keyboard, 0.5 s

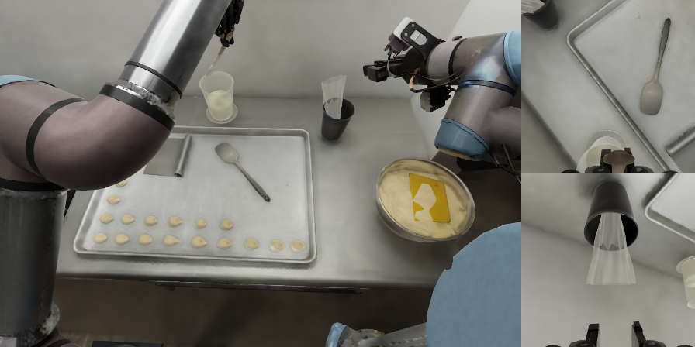R 267 433 565, -38 59 71, -89 -1 -46, 30. L -90 423 666, 4 100 -5, -65 -1 -76, 12. Camera 752, -1 85 53, 100 1 0

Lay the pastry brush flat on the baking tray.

L> a9 r22 s28 i3 q4 j7 x12
